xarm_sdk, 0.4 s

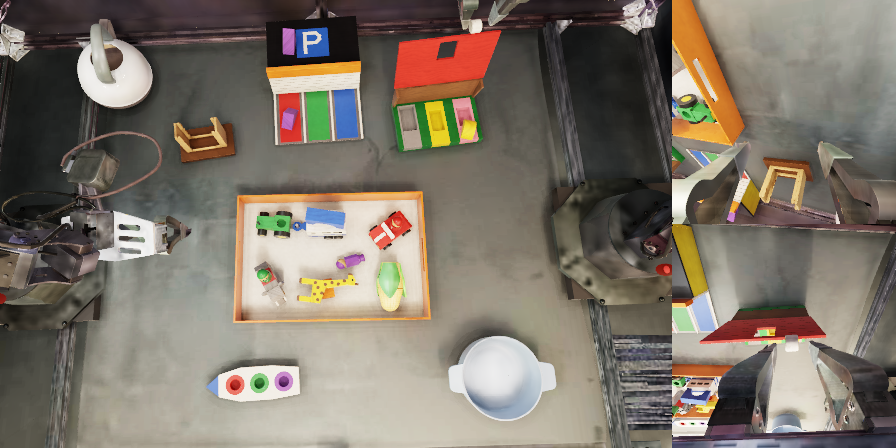R 302 -228 191, 0 0 -100, 8 -100 0, 33. L 40 255 82, 34 -31 -88, 15 95 -28, 62. Camera -108 -17 725, 22 1 -98, -4 -100 -2
right.set_servo_cartesian([302.2, -228.3, 191.3, -179.8, -0.2, 4.5])
right.set_gripper_position(449)
left.set_servo_cartesian([39.8, 255.3, 82.5, -162.6, 22.0, 177.4])
left.set_gripper_position(843)

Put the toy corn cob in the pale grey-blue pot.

right.set_servo_cartesian([250.3, -210.8, 201.9, -179.9, 0.1, 3.0])
right.set_gripper_position(732)
left.set_servo_cartesian([39.8, 255.2, 82.6, -162.6, 22.0, 177.4])
